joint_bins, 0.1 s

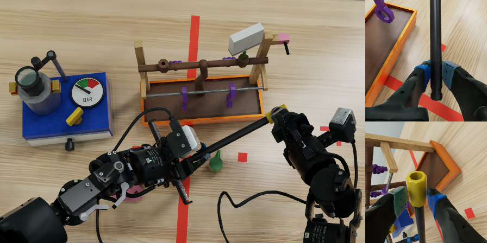R joints -5 11 10 88 69 -8 -38, 345 -174 130, 79 32 -52, -34 -48 -81, 22. L joints -18 -23 56 72 -23 -20 6, 282 -42 84, 38 -77 -52, -89 -46 2, 14. Camera 54 -15 910, 33 2 -94, 6 -100 0

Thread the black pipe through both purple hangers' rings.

128 128 128 128 128 128 128 0 128 128 128 128 128 128 129 0
